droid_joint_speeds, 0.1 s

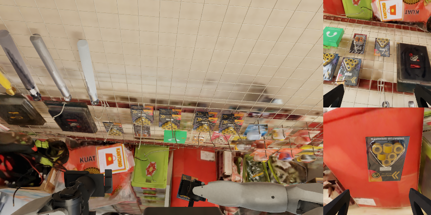R joints -56 -51 94 132 48 -11 84, 339 -97 184, 21 -4 -98, 27 96 2, 75. L joints -31 89 75 -152 10 -27 92, 297 253 618, 58 -5 -81, 1 100 -6, 89. Camera 79 53 1434, 49 -1 -87, 0 -100 1

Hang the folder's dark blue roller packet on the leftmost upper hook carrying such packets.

[0.04, 0.02, 0.01, -0.05, 0.05, -0.06, -0.02, 0.15, 0.00, 0.00, 0.00, 0.00, 0.00, 0.00, 0.00, 0.01]
